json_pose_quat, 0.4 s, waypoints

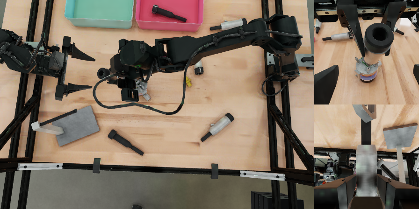R -86 129 173, -8 80 -59, -99 -11 -2, 30. L -83 191 190, -2 -93 -38, -100 2 0, 79. Camera -309 -16 884, 20 0 -98, 4 -100 0
{"right": {"position": [-0.086, 0.129, 0.173], "rotation": [0.307, -0.668, 0.591, 0.331], "gripper": 0.030}, "left": {"position": [-0.083, 0.191, 0.190], "rotation": [0.398, 0.580, -0.593, 0.391], "gripper": 0.079}}

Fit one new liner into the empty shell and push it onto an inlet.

{"right": {"position": [-0.085, 0.127, 0.167], "rotation": [0.314, -0.661, 0.589, 0.343], "gripper": 0.000}, "left": {"rotation": [0.399, 0.580, -0.592, 0.391]}}
